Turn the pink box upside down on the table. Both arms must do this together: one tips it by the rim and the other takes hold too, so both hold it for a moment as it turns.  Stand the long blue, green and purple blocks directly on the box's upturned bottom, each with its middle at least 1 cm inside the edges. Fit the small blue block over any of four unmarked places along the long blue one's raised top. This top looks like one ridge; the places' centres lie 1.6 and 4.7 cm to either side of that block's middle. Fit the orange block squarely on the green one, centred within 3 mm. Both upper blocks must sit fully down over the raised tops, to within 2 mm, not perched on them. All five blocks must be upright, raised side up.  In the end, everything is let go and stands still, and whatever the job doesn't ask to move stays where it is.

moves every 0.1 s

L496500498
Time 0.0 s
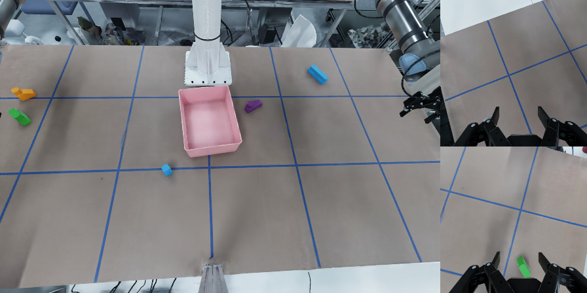C565 R292654343498600493404496472087 L693647348498599487405502533087

L484499491501499499500
L466498481501498498500
L441497470502496497500
L414496461502495496500
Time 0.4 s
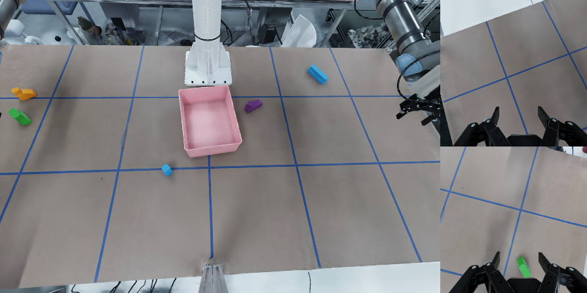C565 R292654343498600493404496472087 L686647344500599488405503531087

L386496457503494495500
L404497466502495496500
L385497468502494496500
L364497474501493496500
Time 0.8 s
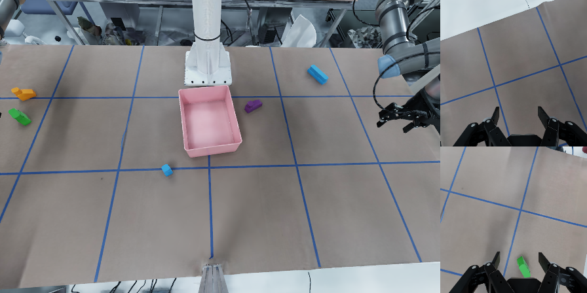C565 R292654343498600493404496472087 L661646335504599490404506526087

L387498482501494497500
L363497489500493497500
L397497495500495498500
L372495504499493499500
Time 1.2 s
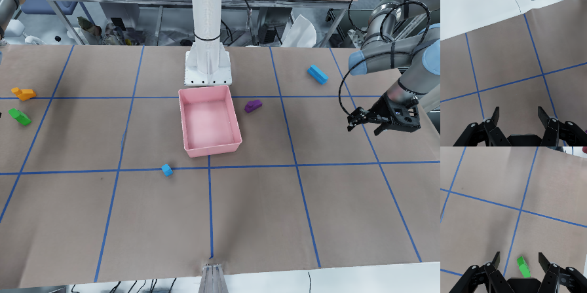C565 R292654343498600493404496472087 L632646332507599491403509521087

L348492516498492500500
L374493517498493500500
L355489530498492501500
L393491526498494501500
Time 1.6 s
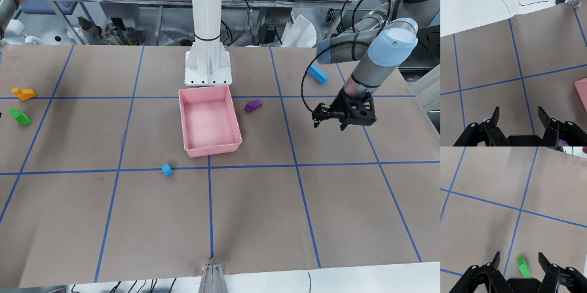C565 R292654343498600493404496472087 L599644336508599490402509515087

L376486540498493503500
L363480555497491504500
L388482548498492504500
L380477561498491505500
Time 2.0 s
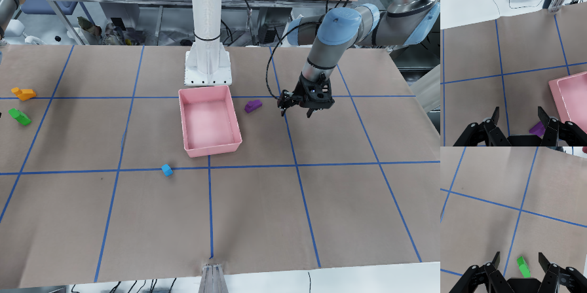C565 R292654343498600493404496472087 L569641346506599488401507508087

L382472570498490507500
L408476558498492506500
L408472565499491507500
L414469568499491508500
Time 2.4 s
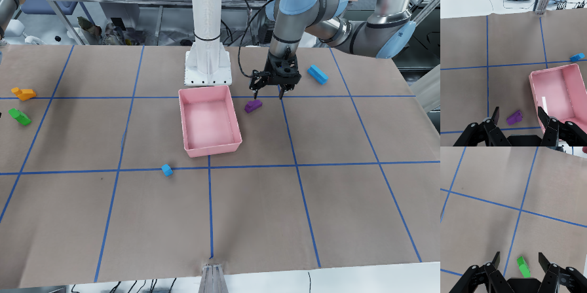C565 R292654343498600493404496472087 L545635362502599487400502501087

L418467571500491508500
L427467569500491508500
L441470560500492507500
L458477545500494506500
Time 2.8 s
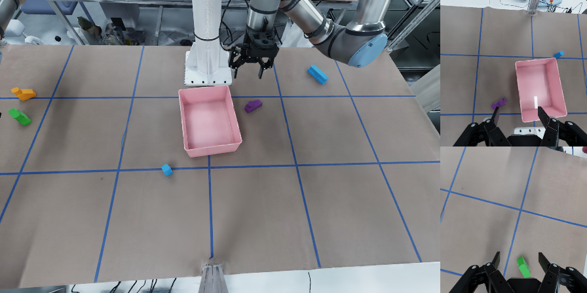C565 R292654343498600493404496472087 L527627378497599487400496493087

L473484529500496504500
L485491517500498503500
L492495509
L496497504
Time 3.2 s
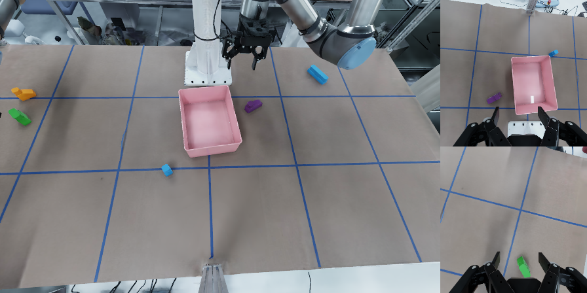C565 R292654343498600493404496472087 L522625383494599487401493491087

L498498502
L498499501
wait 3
R502501497
R509505489502500499500
R521511477505500499500
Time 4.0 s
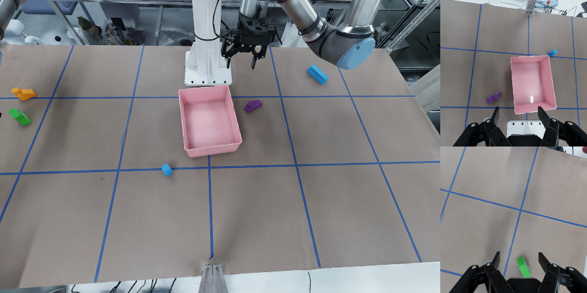C565 R293654342498600493404496472087 L522624384494599487401493491087

R538518462508500498500
R557525448511501498500
R579530437514501497500
R602534429517501497500
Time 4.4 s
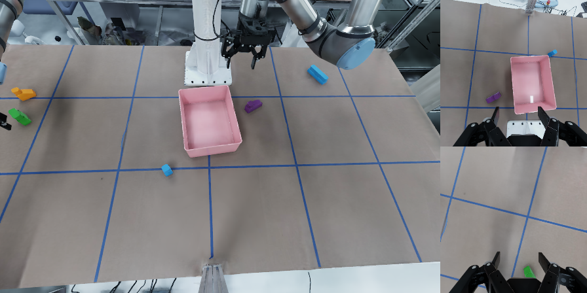C565 R305660331500600501404501472087 L522624384494599487401493491087

R586527444514501498500
R605529444516501498500
R627529446518502499500
R606523458514501499500
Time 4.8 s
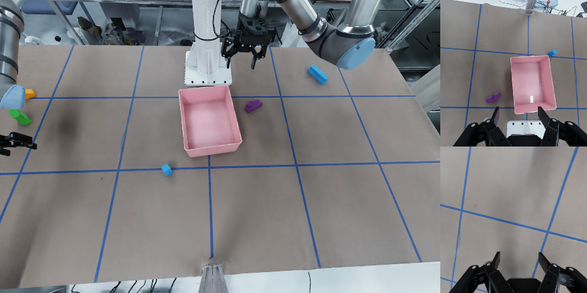C565 R329667316502599515404506473087 L522624384494599487401493491087

R632523460517502500500
R601516474512501500500
R629517477515501501500
R601512485511501500500
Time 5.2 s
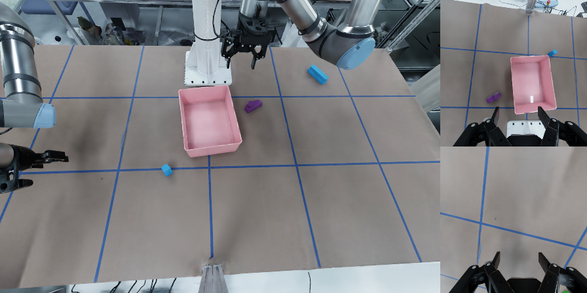C565 R357671308502596527404509475087 L522624383494599487401493491087

R632512489515501501500
R603508494511501501500
R635506501514502502500
R605504504511501501500
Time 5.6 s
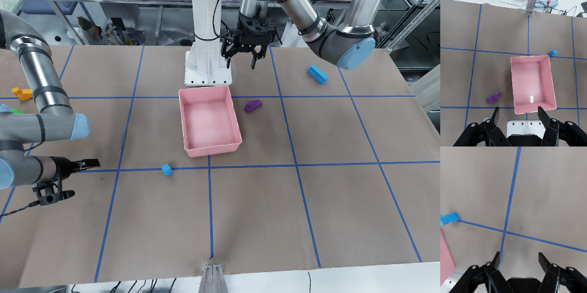C565 R385674305502593537403511477087 L522624383494599487401493491087

R634501513514502502500
R604499512511501502500
R629495523513501503500
R599495520510501502500
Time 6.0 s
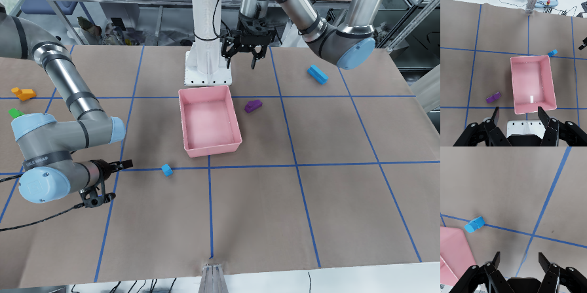C565 R413674308501589546403512480087 L522624383494599487401493491087

R620491530512501503500
R632486540513501503500
R608488534511501503500
R612484541511501503500
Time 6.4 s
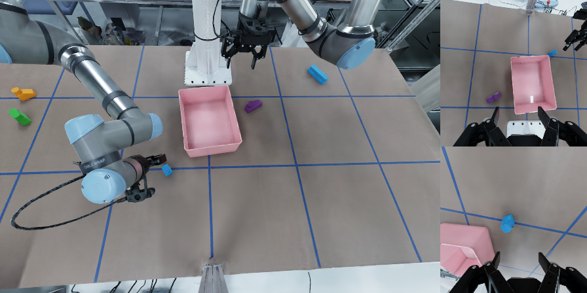C565 R441671315500584554402511482087 L522624383494599487401493491087

R605482543510501503500
R596481542509501503500
R577484536507500503500
R552488525505500502500
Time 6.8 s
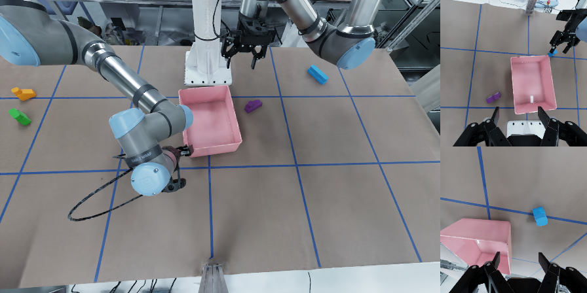C565 R463668324498580560402510483087 L522624383494599487401493491087

R531493516503500501500
R517496509
R509498505
R505499503
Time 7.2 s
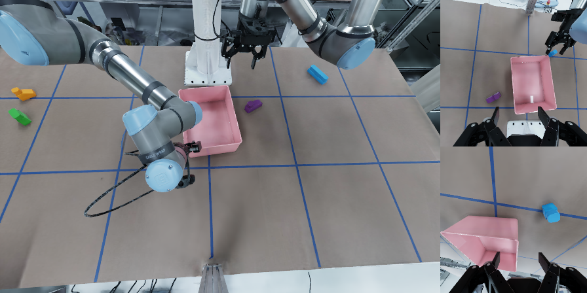C565 R468666327498579562402510484087 L522624383494599487401493491087

R504499502
R503499501
hold
hold
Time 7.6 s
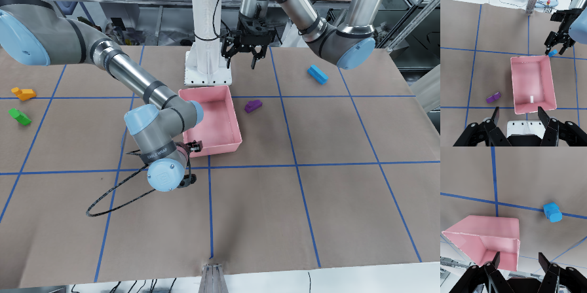C565 R469666327498578562402510484087 L522624383494599487401493491087

hold
hold
hold
R498506501500500500465 L500500500500500500465
R498511503500500500465 L500500500500500500465
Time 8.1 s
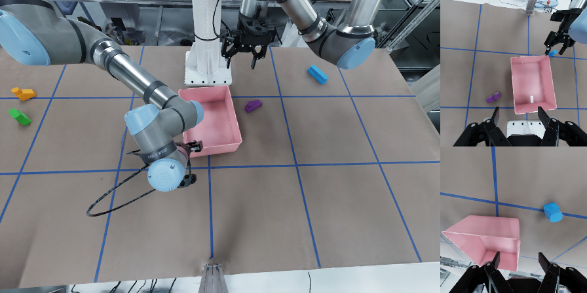C565 R470666327498578562402510484087 L522624383494599487401493491087

R498515506500499500465 L500500500500500500465
R497518508
R497516507500500500473 L500500500500500500482
R497515508500500500487
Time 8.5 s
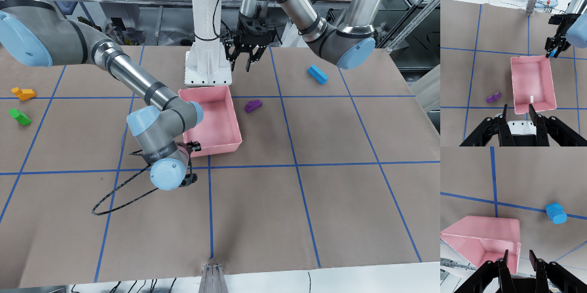C565 R470670329497578562402510483052 L522624383494599487401493491052

R497514508
R498512508
R498512508
R498512508
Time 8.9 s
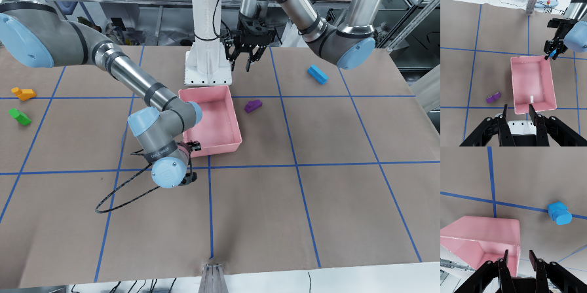C565 R469672331498578562402510483052 L522624383494599487401493491052

R498511508
R498510507
R498509507
R498509506
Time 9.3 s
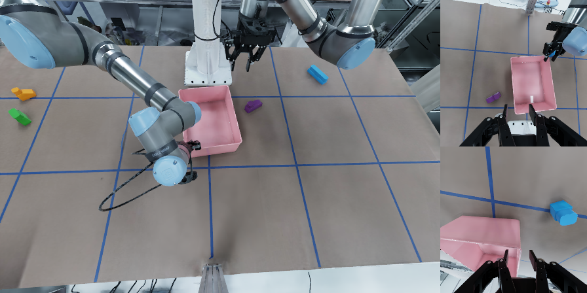C565 R469675332498578562402510483052 L522624383494599487401493491052

R498508506
R498507505
R498507505
R498506504
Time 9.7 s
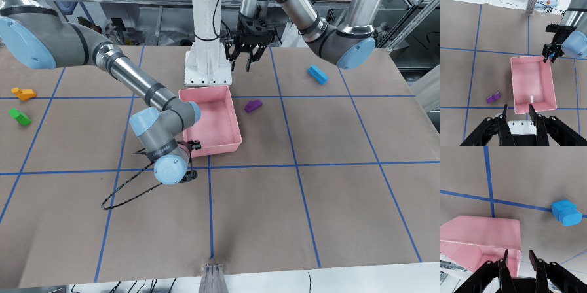C565 R469676333498578562402510483052 L522624383494599487401493491052

R498505504
R498505503
R499505503
R499505503
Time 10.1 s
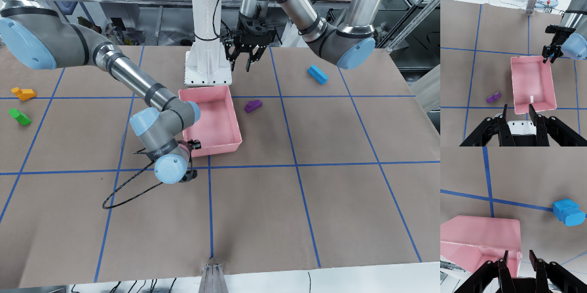C565 R469677334498578562402510483052 L522624383494599487401493491052

R499505503
R498504503
R498504503
R498504503
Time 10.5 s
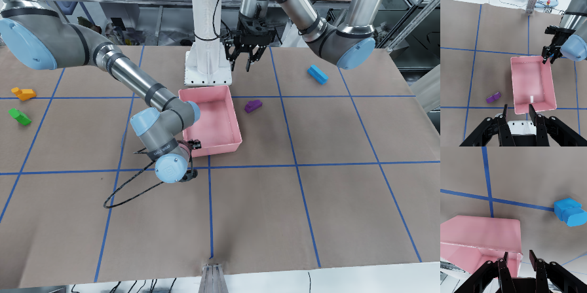C565 R469678335498578562402510483052 L522624383494599487401493491052

R498504503
R498504503
R498505503
R499504503
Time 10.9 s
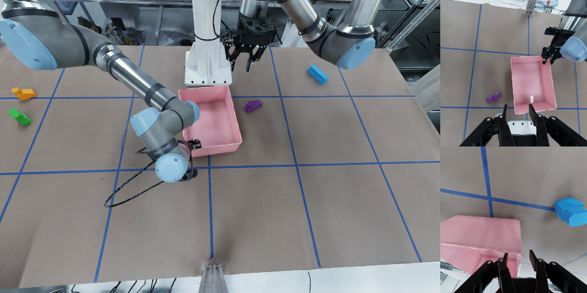C565 R469679335498578562402510483052 L522624383494599487401493491052

R499504502
R499503501
R498502501
R498502501
R498501501
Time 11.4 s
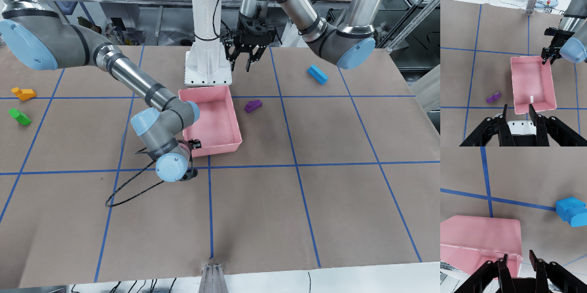C565 R469679336498578562402510483052 L522624383494599487401493491052

hold
hold
hold
hold
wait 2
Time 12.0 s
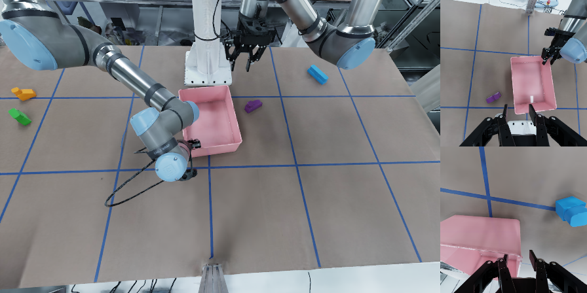C565 R469679336498578562402510483052 L522624383494599487401493491052

R500500499500500500460
R500500499500500500460
R500500499500500500460
hold
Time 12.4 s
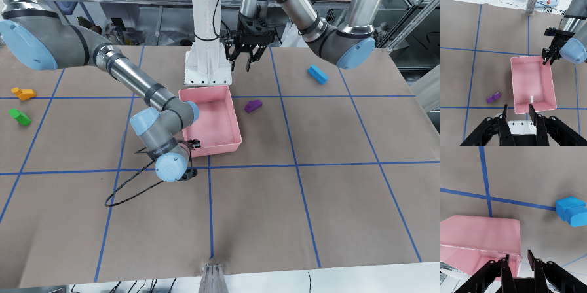C565 R469679336498578562402510483037 L522624383494599487401493491052

R500500499500500500460
R501500500500500500470
R501499500500500500485
R501499500500500500488
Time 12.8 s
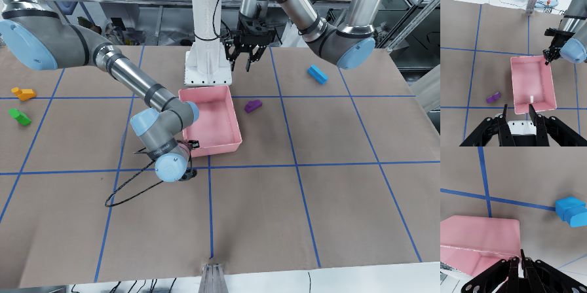C565 R469680336497578562402510483007 L522624383494599487401493491052

R501499500500500500491
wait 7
R499495502498500500496
R499489503495500499496 L500501500
R499484505493500499496
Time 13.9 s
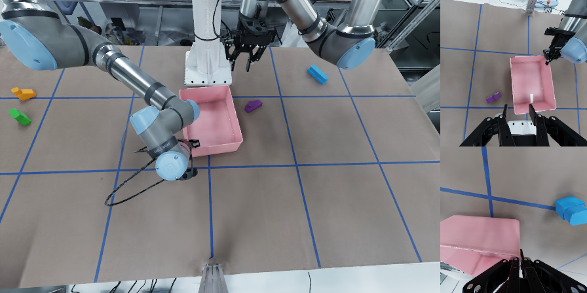C565 R469678336498579561402510483004 L522624383494599487401493491052

R497484506492500499496 L500502500
R497482507492500499496 L500502499
R496481508491500499496 L500503499
R496480508491500498496 L500503499
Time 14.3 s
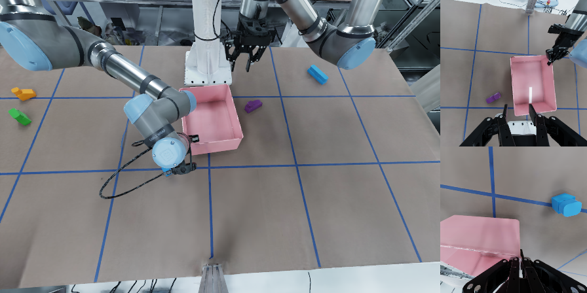C565 R469673338498583555402510482004 L522625383494599487401493491052

R497482508491500498496 L500503499
R497482509491500498496 L500503499
R497481510491500498496 L499503499
R497481511490500498496 L499503500
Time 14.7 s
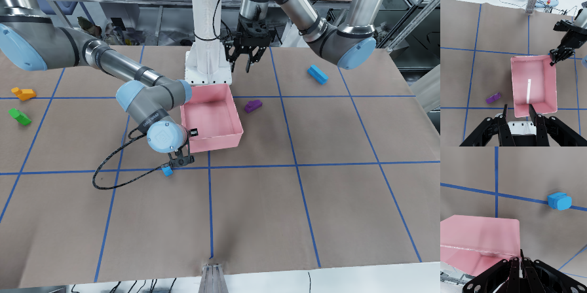C565 R468669340500587549402510482004 L522625383494599487401493491052

R497482511491500499496 L499502500
R497482512491500498496 L499502500
R497482512491500499496 L500503500
R497482513490500498496 L499503500
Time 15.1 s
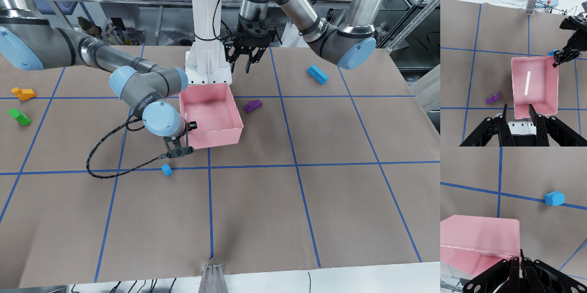C565 R468664342501591542402510481004 L522626383494599487401493491052

R497484512491500498496 L500503500
R497484513491500498496 L499503500
R496484514491500498496 L499503500
R496483514490500498496 L499503500
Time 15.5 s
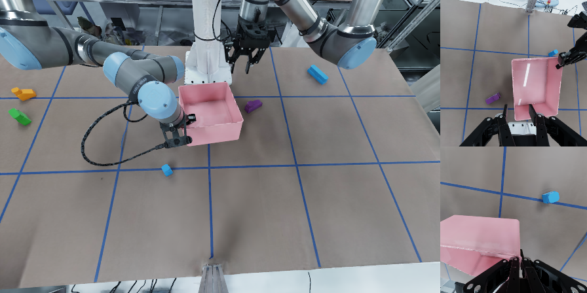C565 R467660345502594535402510480004 L522626383494599487401493491052

R497484514491500499496 L499503500
R497484514491500499496 L500503500
R497484515491500499496 L500503500
R496484515491500498496 L500503500500499499500
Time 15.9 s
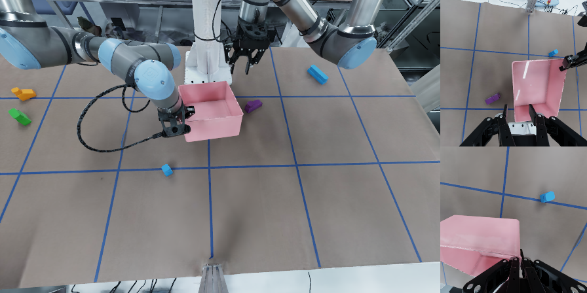C565 R467655348503596527403509479004 L521627383494599487401493491052

R496485515491500498496 L500502500
R496485515491500498496 L499502500
R496485516491500498496
R496485517490500498496
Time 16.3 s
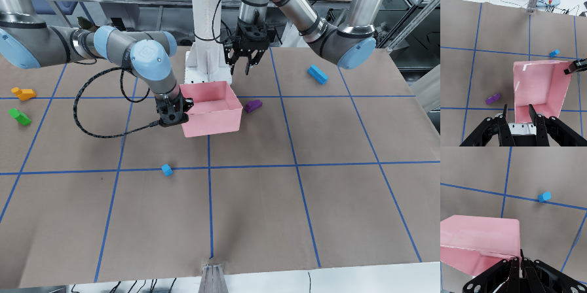C565 R466652352505598520403509479004 L522628382495599487401493490052

R497486516491500498496
R497486516491500498496
R496486517491500498496
R496486517491500498496
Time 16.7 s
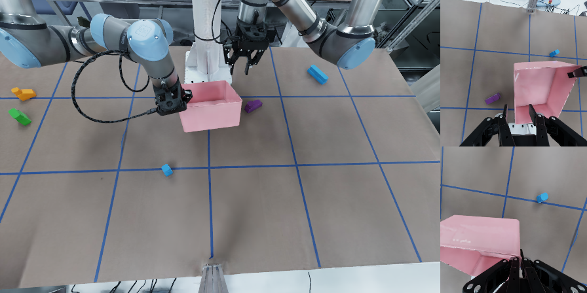C565 R465648355506599512403509478004 L521628383495599487401494490052

R496487517491500498496
R497488516491500499496
R497489515492500499496
R497491514493500499496
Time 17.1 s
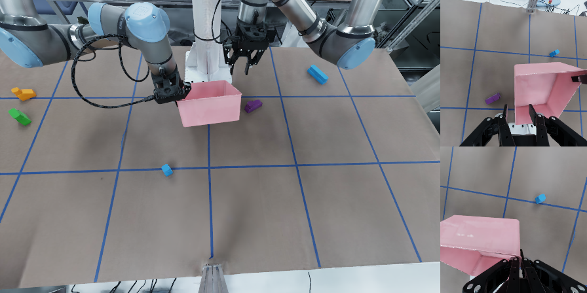C565 R465645359507600505403508477004 L521628383495599487401494490052

R497492513493500499496
R497493512494500499496
R497494511495500499496
R498495510496500499496
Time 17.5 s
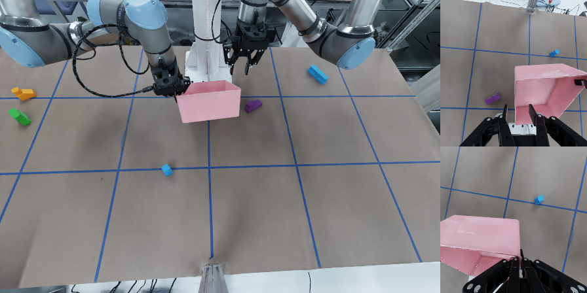C565 R464643362508600500403508477004 L521628383495599487401494490052

R498495509496500499496
R498496508496500499496
R498496508496500499496
R498496507497500499496
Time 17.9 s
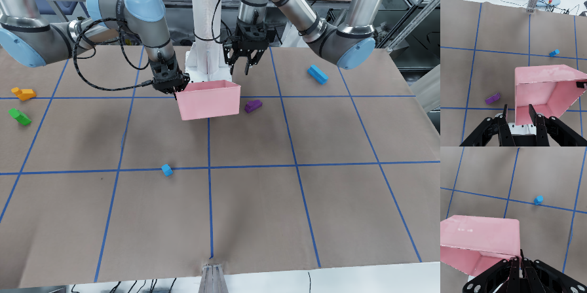C565 R464642364509600496403508477004 L521628383495599487401494490052

R498497506497500499496
R498497506
R499498505
R499498505498500500496
